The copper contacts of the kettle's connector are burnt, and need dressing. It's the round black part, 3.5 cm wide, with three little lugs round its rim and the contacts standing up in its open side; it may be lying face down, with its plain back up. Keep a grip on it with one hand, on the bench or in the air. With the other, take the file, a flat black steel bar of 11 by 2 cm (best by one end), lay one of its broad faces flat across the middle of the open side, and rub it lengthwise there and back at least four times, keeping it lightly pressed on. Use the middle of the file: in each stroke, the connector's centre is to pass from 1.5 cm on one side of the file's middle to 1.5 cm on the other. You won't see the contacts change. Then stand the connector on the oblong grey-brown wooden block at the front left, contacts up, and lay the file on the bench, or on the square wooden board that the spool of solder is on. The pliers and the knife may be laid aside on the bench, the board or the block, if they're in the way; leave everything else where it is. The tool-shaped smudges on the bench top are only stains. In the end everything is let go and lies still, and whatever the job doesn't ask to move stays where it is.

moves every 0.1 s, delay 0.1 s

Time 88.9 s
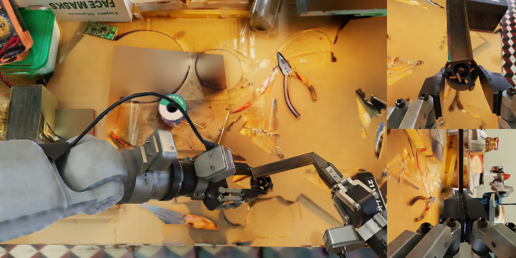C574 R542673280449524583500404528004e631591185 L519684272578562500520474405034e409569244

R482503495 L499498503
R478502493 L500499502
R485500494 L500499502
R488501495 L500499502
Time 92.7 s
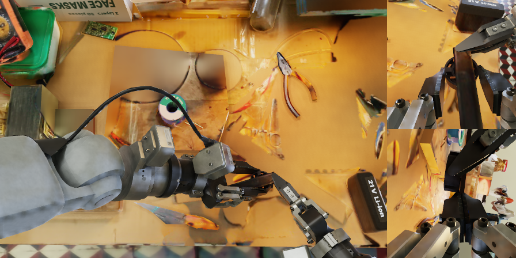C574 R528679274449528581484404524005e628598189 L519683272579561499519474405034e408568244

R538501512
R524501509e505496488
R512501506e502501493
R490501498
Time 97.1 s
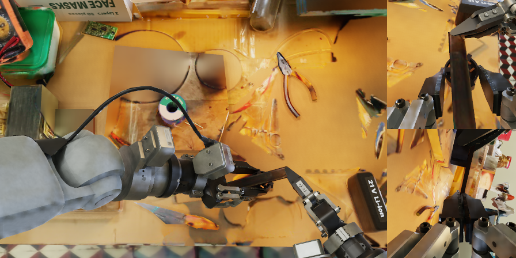C574 R530679276451530582477405522005e629601182 L519683272579561499520474405034e408568244

R492500496
R511500503
R520500506
R524501508
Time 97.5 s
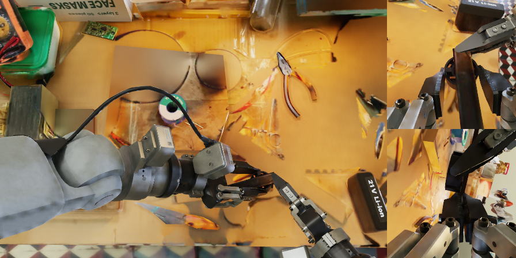C574 R526679274450530581478405522005e629604181 L519683272579561499519474405034e408568244

R515501506
R512500505
R512500505
R514500505500501500496
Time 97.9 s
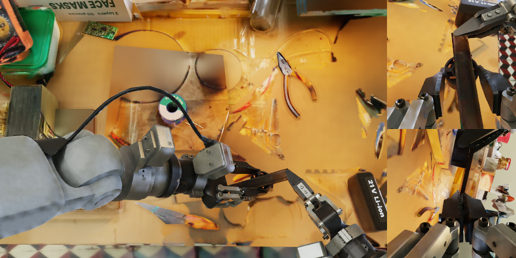C574 R533679276450530581478405522005e630601179 L519683272579561499519474405034e408568244

R512500505
R510500504
R509500504
R510500504
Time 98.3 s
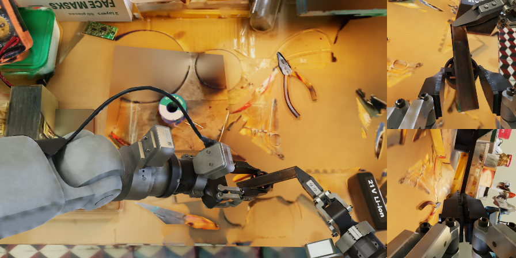C574 R536679277450530581478405522005e631599178 L519683272579561499519474405034e408568244

R510500504
R508500503
R505500503
R504500502
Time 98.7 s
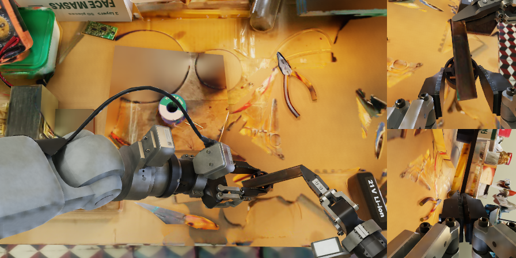C574 R538679277450530581478405522005e631599178 L519683272579561499519474405034e408568244

R503500502
R503500502
R503500502
R503500502
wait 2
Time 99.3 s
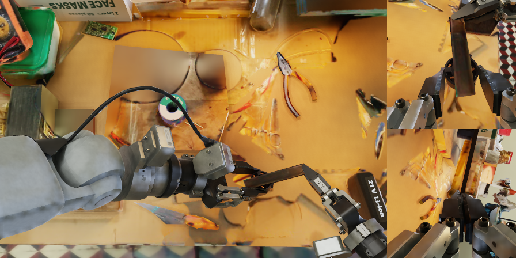C574 R539679278451530582478405522005e631598178 L519683272579561499519474405034e408568244

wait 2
R501497501499501504496
R501494502498501507496
R509490505498502508496
R516486508498502508496
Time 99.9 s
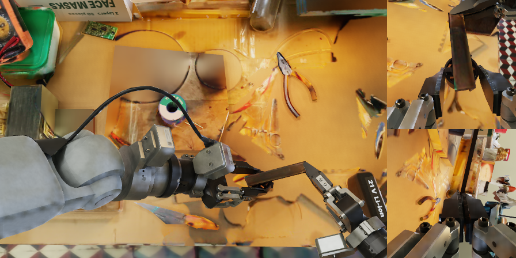C574 R540677278450529582485404524005e632597177 L519683272579561499519474405034e408568243

R516490509496501504496 L487501500501497501490
R512495509493501501496 L475503500502495502490
R501500506492500500496 L465506497502494502490
R492505502492498498496 L463506496503494502490
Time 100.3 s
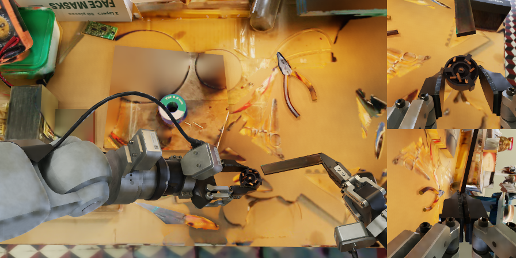C574 R546676282450533580490406533005e633594176 L513683273578562505525476406034e404567241

R488508499493497498496 L464506496502494502490
R487507500493498498496 L465505496502494501490e474500482
R487509500492498497496 L464505497503494501490e473501480
R486506501493498498496 L464506497502494502490
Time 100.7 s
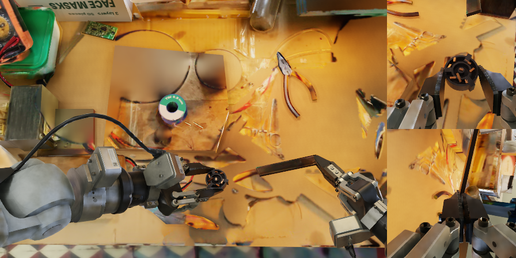C574 R544680282450545574485412544005e632594177 L498685274576563515533482408034e394566235

R487506501493498498496 L466506495502494502490
R487508499492498497496 L465505497503494501490
R487507500493498498496 L465506496502494501490
R487507501493497498496 L464506497502494502490
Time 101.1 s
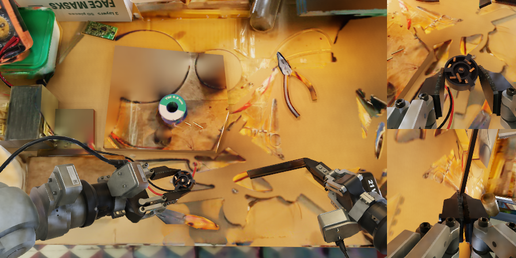C574 R540684282451556567480418554005e631596181 L484687274573564524542486410034e385565228

R488510501492497497496 L464505498503494502490
R490509502493498497496e494511509 L465505497503494502490e479504476
R489508502493499498496e493512509 L464506496502494502490e479505474
R490510500492499498496 L464506497502493501490
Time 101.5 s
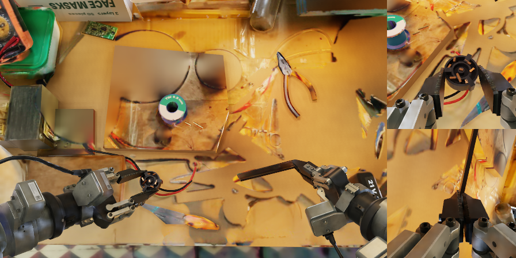C574 R537688282451564559476425561005e630598185 L472688274570564532549491413034e378565221

R490511500493498497496 L466506497503494501490
R490511502493498497496 L465507496503494502490
R490512501493498497496 L465507497502494502490
R492512502494499498496 L468505498502494501490
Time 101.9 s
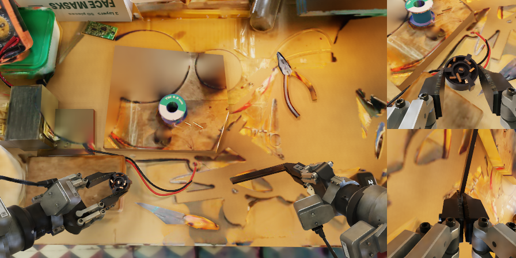C574 R533693283454574549471435570005e626602190 L456690274565563542557496418034e371567212

R494508501496499499496 L479504499501496501490
R496508500 L484508498501498501490
R497509500 L487510499501498501490e496508494
R497510499 L485514498e496510494
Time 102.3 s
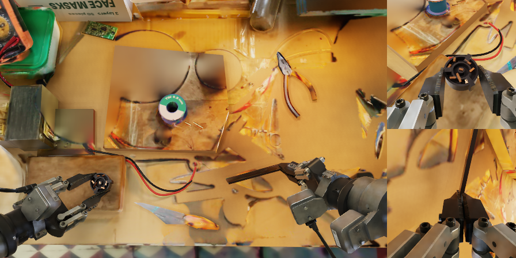C574 R532697283454577545469439573005e624604194 L448692275562562547561499421034e369567207

R497509498499500500496 L489511498500498501490
R497506498 L494506499
R497505498 L498506498
R498506498 L499508499
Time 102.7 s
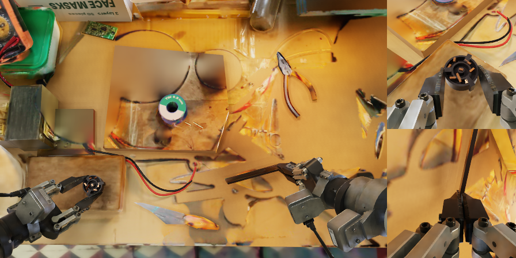C574 R531699284455577545469439573005e623606195 L445695275560563549563500423034e368570206

R497507498 L500509498
R497506498 L501508499
R497506498 L501508499
R498506498 L500508499
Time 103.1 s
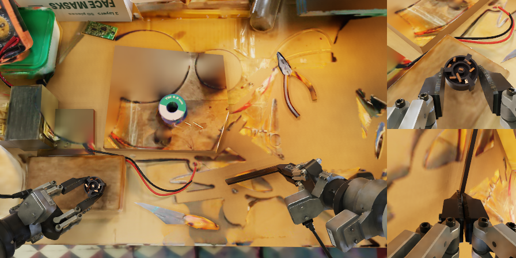C574 R531701284455577545469439573005e623606195 L444697274560563549563500423034e369571207

R498505498 L500506499e499506499
R497503498 L500503499e499504497
R497501498 L500501499
R497501498 L499502498
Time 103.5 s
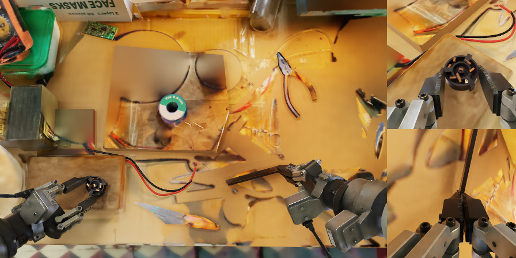C574 R532702283455577545469439573005e623607195 L445699275560563549563500423034e369573208

R497501498 L500502498
R497501498 L500502498
R498501499 L500502498
hold
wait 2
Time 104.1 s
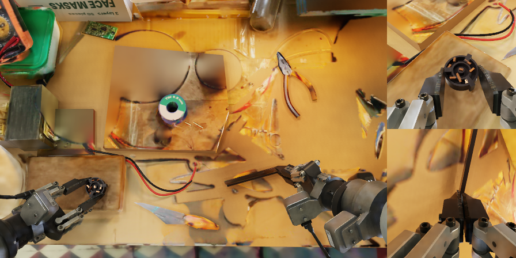C574 R531702283454577545469439573005e623607195 L445699274560563549563500422034e369573208

hold
R500500500500500500514 L500500500500500500519
R500500500500500500513 L500500500500500500519
R500500500500500499510 L500500500500500500517
L500500500500500500506
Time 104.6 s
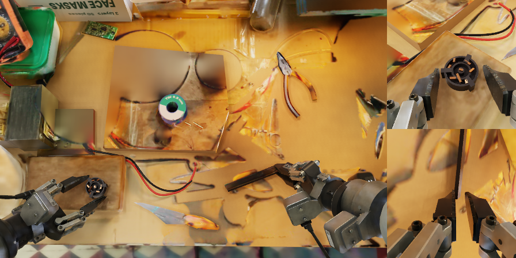C574 R531702283455577545469439573015e622607195 L444699274560563549563500422048e369573208

hold
hold
hold
hold
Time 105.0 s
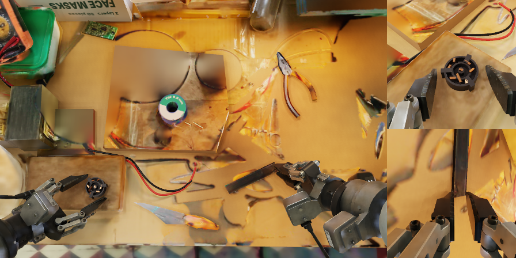C574 R531703283455577545469440573016e623607195 L444699274560563549563500422052e368573207

R501498496 L498494499
R502497493 L497488498
R505491488 L496479496
R507486486 L496474494
R507476488 L493468493
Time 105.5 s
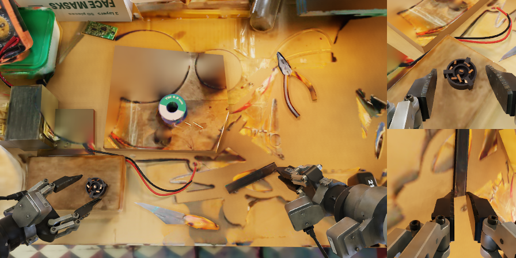C574 R531701281455577545469439573016e624606194 L443695273560563549563500422052e366570204

R506469492 L491464491
R509460499 L489462490
R511457502 L488460490
R508472504 L494474496e492512449
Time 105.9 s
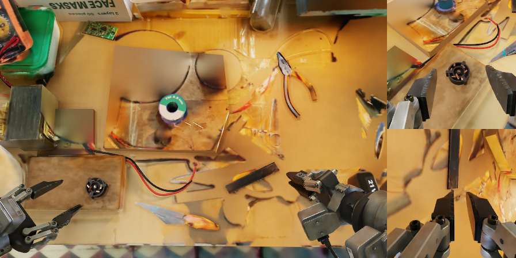C574 R535690277455578544469440574016e628599189 L439683269560564548563500422052e360566185

R502489503e502500495 L501487503502499498500
Re500504497 L503496501
hold
hold
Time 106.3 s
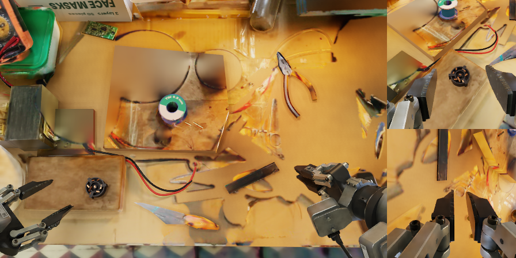C574 R537683278455577545469439573016e630596186 L437676268560563549563500423052e358569172

hold
hold
hold
hold
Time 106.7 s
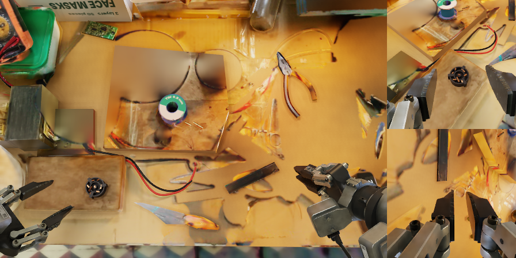C574 R537683278455577545469440573016e630597186 L437676268560563549563500423052e358569172

hold
hold
hold
hold
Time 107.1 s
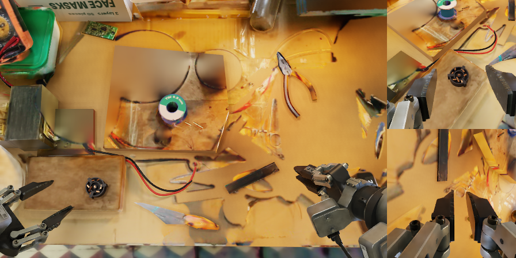C574 R537683278455577545469440573016e630597186 L437676268560563549563500423052e358569172

hold
hold
hold
hold
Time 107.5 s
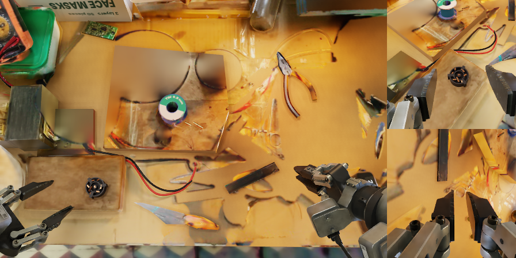C574 R537683278455577545469440573016e630597186 L437676268560563549563500423052e358569172

done
